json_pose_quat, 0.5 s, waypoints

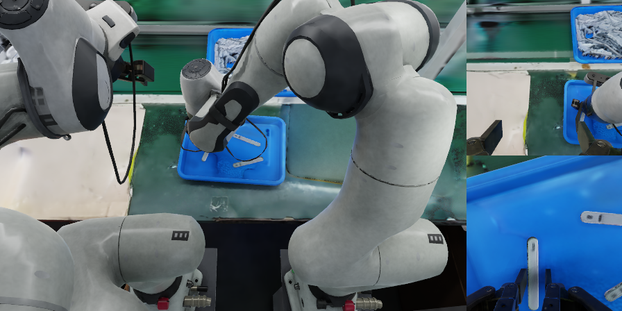R 392 106 18, -1 -2 -100, -32 -95 3, 26. L 344 258 385, 46 1 -89, 0 -100 -1, 88. Camera -119 16 923, 47 1 -88, 1 -100 -1
{"right": {"position": [0.392, 0.106, 0.018], "rotation": [0.013, 0.987, -0.161, -0.004], "gripper": 0.026}, "left": {"position": [0.344, 0.258, 0.385], "rotation": [0.005, -0.972, 0.001, -0.235], "gripper": 0.088}}

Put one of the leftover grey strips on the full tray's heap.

{"right": {"position": [0.393, 0.110, 0.010], "rotation": [0.002, 0.987, -0.159, 0.005]}}
